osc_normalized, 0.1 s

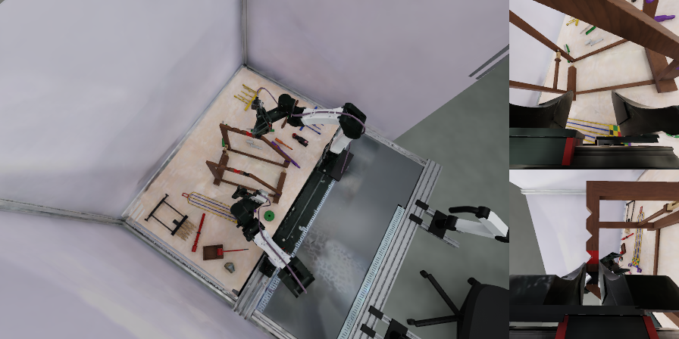R 376 -93 298, 50 87 0, 0 0 -100, 25. L 278 120 143, 38 -85 -36, -86 -18 -47, 80. Camera 128 300 1298, 15 -24 -96, -84 -54 1

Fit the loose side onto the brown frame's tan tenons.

[0.000, 0.000, 0.000, 0.000, 0.000, 0.000, 1.00, 0.000, 0.000, 0.000, 0.000, 0.000, 0.000, -0.79]
